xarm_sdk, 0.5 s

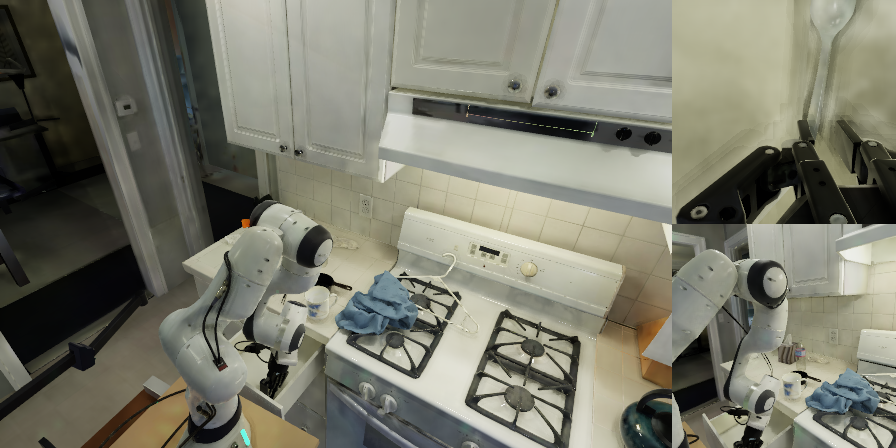R 218 38 -155, -51 6 -86, 86 -5 -51, 20. Camera -342 -504 980, 76 39 -52, 46 -89 0
arm.set_servo_cartesian([217.7, 37.6, -155.4, -149.4, -1.5, 85.7])
arm.set_gripper_position(206)

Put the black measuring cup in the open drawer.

arm.set_servo_cartesian([226.5, 37.8, -104.9, -149.9, -1.8, 86.8])
arm.set_gripper_position(202)
